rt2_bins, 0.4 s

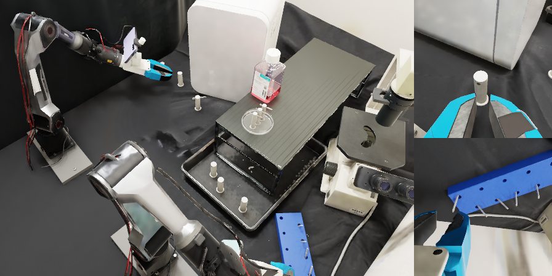R 168 -568 81, 51 -32 -80, 81 49 32, 28. L 480 237 63, 71 -51 -49, -59 -81 0, 13. Camera -108 -562 904, 44 44 -79, 71 -71 0

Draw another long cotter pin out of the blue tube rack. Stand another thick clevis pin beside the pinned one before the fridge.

0 129 129 127 128 128 128 206 128 128 128 128 128 128 225
